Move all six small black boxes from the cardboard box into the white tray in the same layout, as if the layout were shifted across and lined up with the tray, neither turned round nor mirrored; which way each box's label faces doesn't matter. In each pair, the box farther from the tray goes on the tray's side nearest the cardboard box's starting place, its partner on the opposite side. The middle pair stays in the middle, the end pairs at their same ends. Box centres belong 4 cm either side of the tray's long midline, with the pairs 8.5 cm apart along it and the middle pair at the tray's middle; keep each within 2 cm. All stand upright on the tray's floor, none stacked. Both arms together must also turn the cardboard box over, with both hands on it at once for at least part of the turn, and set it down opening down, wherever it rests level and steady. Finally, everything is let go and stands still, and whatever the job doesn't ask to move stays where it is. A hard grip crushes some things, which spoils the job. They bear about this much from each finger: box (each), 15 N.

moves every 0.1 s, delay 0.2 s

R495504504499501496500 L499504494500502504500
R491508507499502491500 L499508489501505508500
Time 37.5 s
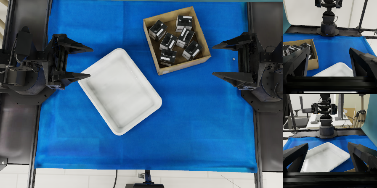C579 R551644303400498507507502600069 L467649303600502495495493400070

R485512513498505485500 L495511481502508513500
R482514518498507482500 L493509477503510515500
R482515521497507481500 L489508475504511516500
R484516522496507481500 L487508476504511516500
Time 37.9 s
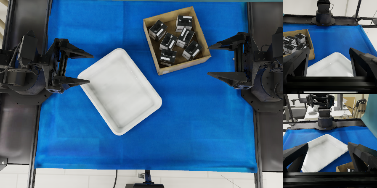C579 R547649305401514510511503599069 L465655298598517487488494401070

R486516522496507480500 L483508478505511516500
R488515523495507481500 L480507479505512516500
R490516522495508481500 L476506482505512517500
R492516522495508481500 L474505483505511517500
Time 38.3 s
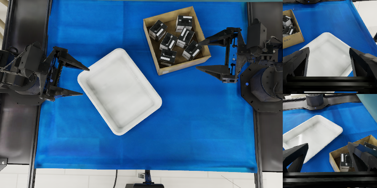C579 R542658313411542517521505598069 L457661290587542475474498404070

R495514522495507481500 L471504486505510516500
R496513524495508482500 L468504488507511516500
R498513524494508482500 L466503494508510516500
R499512522494508482500 L464502496509510516500
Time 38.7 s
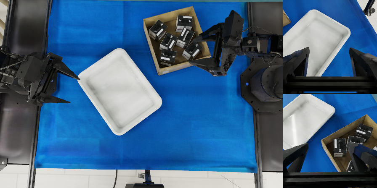C579 R541665319424561520530506595069 L448665286574560470463498407070

R502512522494508482500 L477497498505507509500
R504511521494508483500 L490494499502504503500
R505510521493508483500 L499492501
R506509521493508483500 L502492501
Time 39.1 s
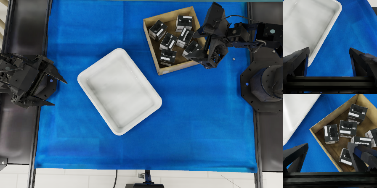C579 R542673326445581519540506591069 L438668285561573469455500411070

R508509521493509483500 L502492500
R508508519492509483500 L502492500
R510507519492509483500 L502494500
R511505518492509483500 L501497500
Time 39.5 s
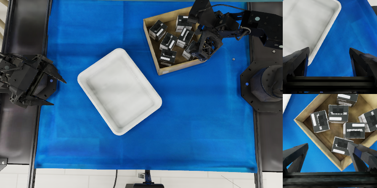C579 R545678331464592515549505587069 L438667285561573469455500411070

R513504518492509483500 L501498500
R513504517492509484500
R513506516492509484500
R511507514493508485500
